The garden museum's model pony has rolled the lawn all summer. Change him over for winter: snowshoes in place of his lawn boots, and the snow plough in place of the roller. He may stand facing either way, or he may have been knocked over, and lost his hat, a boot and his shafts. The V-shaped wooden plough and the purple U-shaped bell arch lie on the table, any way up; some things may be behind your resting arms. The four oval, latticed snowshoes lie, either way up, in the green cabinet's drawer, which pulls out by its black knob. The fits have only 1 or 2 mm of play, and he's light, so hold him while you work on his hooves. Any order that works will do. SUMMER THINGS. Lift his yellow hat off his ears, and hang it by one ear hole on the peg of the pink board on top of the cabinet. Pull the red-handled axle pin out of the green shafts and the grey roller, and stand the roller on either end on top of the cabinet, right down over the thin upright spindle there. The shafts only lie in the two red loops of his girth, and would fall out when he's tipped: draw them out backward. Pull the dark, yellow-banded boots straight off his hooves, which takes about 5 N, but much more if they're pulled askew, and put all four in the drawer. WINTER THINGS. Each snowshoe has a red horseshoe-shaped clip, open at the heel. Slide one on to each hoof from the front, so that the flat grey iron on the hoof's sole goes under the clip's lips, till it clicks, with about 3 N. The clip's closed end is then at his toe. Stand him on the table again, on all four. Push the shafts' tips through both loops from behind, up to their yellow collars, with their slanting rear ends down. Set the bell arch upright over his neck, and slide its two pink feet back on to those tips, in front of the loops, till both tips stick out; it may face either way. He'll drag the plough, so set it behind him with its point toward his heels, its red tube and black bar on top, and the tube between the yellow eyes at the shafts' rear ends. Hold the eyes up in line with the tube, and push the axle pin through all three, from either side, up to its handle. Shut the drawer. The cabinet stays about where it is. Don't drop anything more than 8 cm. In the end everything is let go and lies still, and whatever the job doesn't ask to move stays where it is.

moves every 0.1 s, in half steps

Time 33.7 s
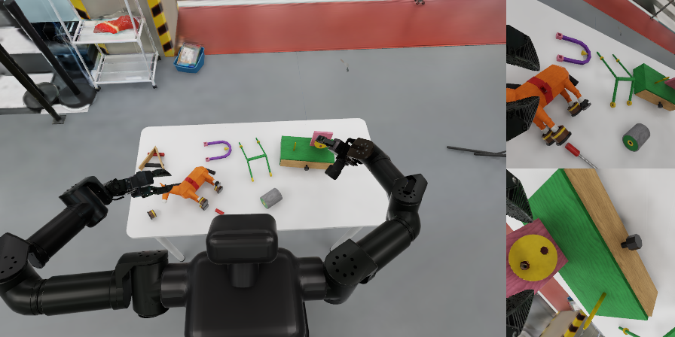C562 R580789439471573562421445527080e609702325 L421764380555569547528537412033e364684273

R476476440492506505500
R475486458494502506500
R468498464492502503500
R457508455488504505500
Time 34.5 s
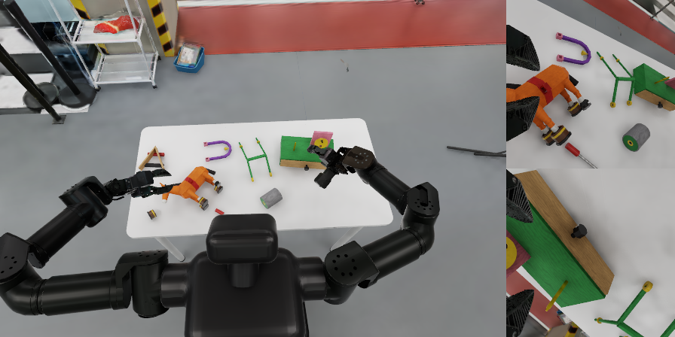C562 R568789422470579554427445540080e616700316 L421764380555569547528537412033e364684273

R451518453488504507500
R455518455488504505500
R455516455488504505500
R453516455488504505500
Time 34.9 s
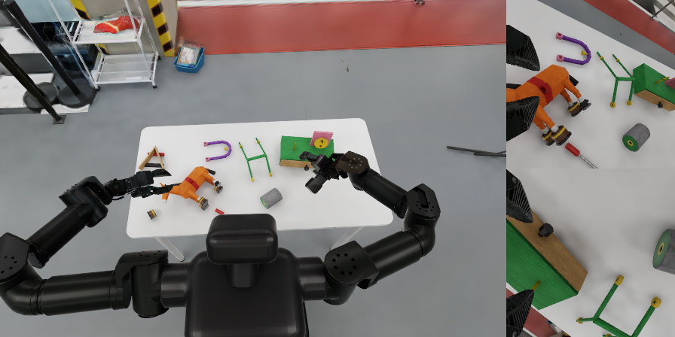C562 R559793413469582548430446548080e617701314 L421764380555569547528537412033e364684273

R455518453488504505500
R455518453488504505500e501516492
R455518453488506505500e500518494
R453516453488506507500
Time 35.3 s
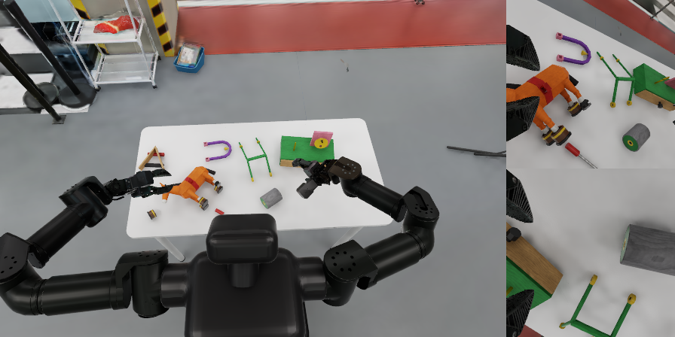C562 R550796404468585542435448555080e617703313 L421764380555569547528537412033e364684273

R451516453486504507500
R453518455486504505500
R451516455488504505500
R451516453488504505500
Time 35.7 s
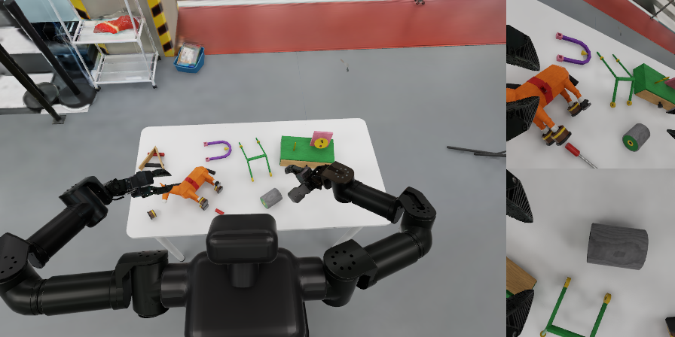C562 R542799396466587535439451562080e616705314 L421764380555569547528537412033e364684273

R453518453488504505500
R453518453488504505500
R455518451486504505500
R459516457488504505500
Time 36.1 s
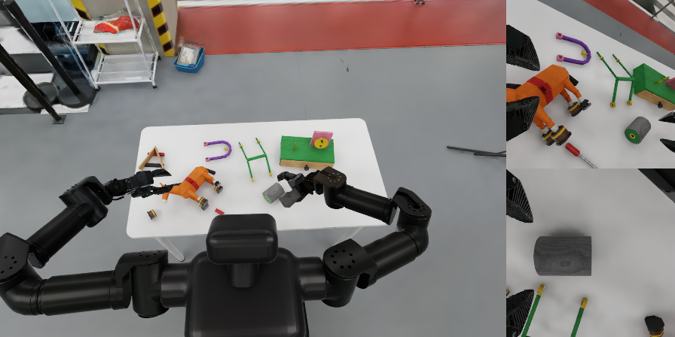C562 R533802387464589529443455568080e615707315 L421764380555569547528537412033e364684273

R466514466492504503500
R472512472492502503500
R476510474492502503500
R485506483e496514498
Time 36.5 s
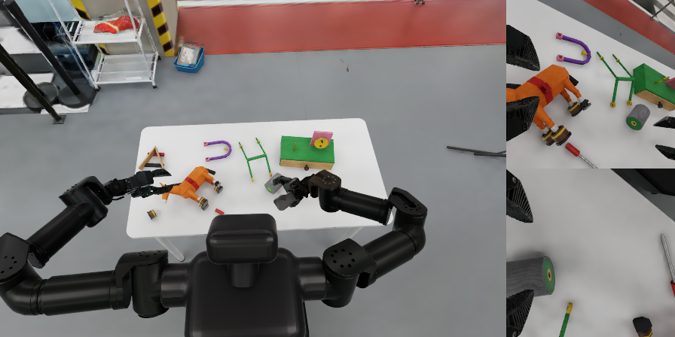C562 R528804382463589525445457572080e613709316 L421764380555569547528537412033e364684273

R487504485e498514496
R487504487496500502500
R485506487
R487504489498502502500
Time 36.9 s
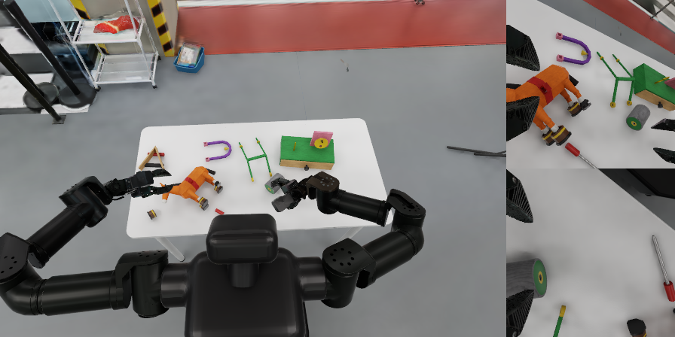C562 R526805380462590524446458573080e613711316 L421764380555569547528537412033e364684273

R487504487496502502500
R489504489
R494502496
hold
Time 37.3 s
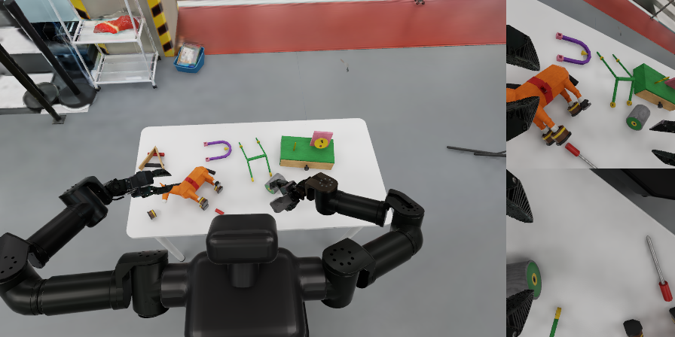C562 R525805378462590523447459574080e612711317 L421764380555569547528537412033e364684273

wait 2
R506500524500494500500
R513500549500486500500
R522498568502486500500
R520496559502490500500
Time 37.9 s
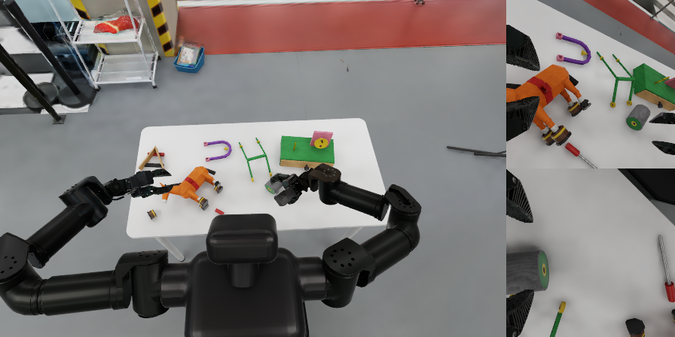C562 R527805386459589519440459569080e610711320 L421764380555569547528537412033e364684273

R517498547502492498500
R512498537500492498500
R508498531500494500500
R506498524
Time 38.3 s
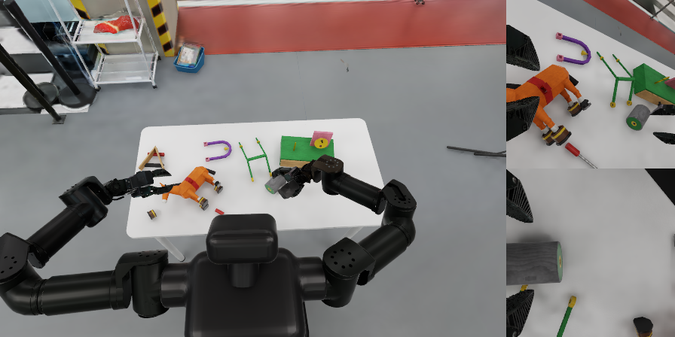C562 R529805393459590517437459566080e608711323 L421764380555569547528537412033e364684273

R505500518500496500500
R503498516
R505498518502496500500
R505498516
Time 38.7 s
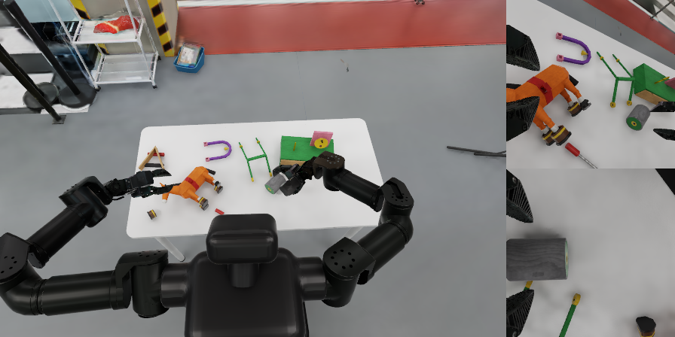C562 R530805395458590516435459564080e606711325 L421764380555569547528537412033e364684273

R505500516500496500500
R503500512
R501498508
hold
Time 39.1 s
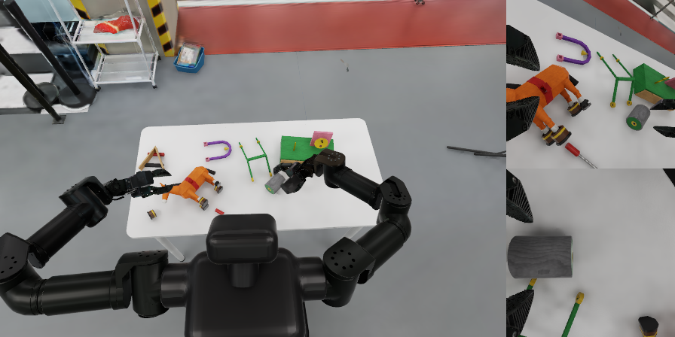C562 R530805398458590515434459563080e605711326 L421764380555569547528537412033e364684273

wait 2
R494512504
R488524505
R482538505
R482546505
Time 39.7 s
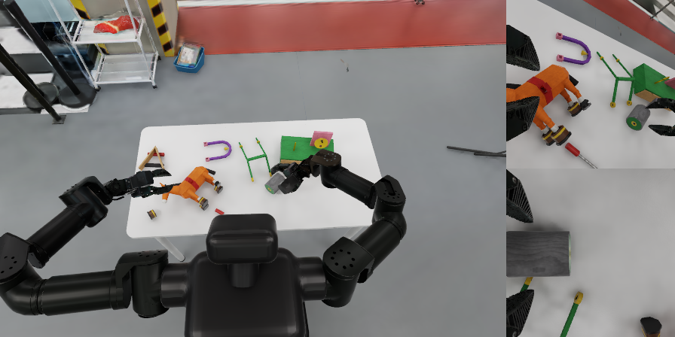C562 R527810399458589516434458563080e602713328 L421764380555569547528537412033e364684273

R484544503
R488536503
R492524501
R494516500
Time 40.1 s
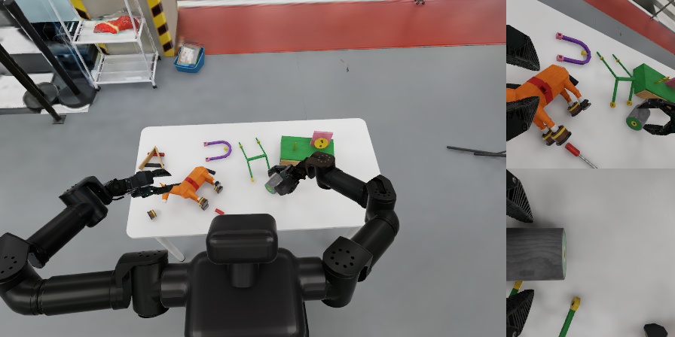C562 R525815400458589515434458563080e598716330 L421764380555569547528537412033e364684273

R498510498
R500506498
R502502500500500498460
R502502498500500500460
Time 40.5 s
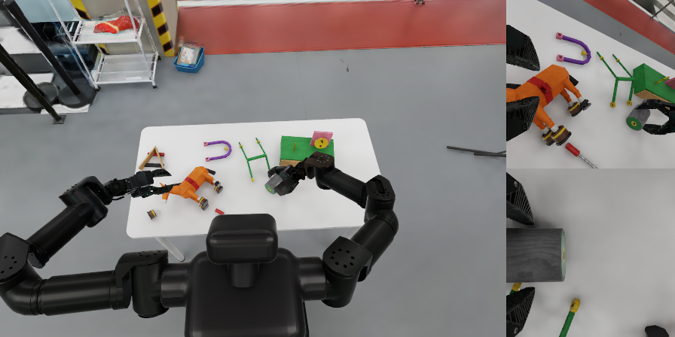C562 R525816400458590515434459563076e598717330 L421764380555569547528537412033e364684273

R500502498500500500460
R500500500500500500460
R500500500500500500460
R500500500500500500460
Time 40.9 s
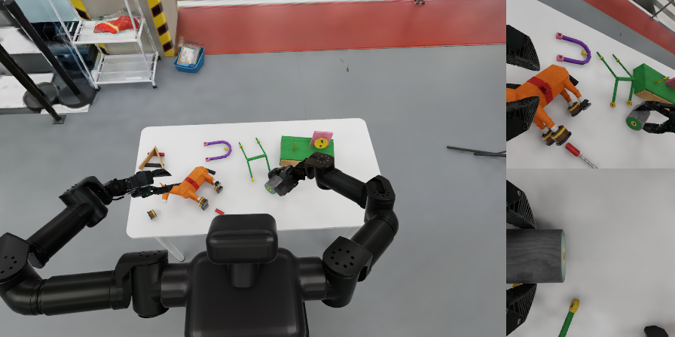C562 R525816400458590515434458563064e598716330 L421764380555569547528537412033e364684273

R504482498
R506464498
R510432501
R512410501
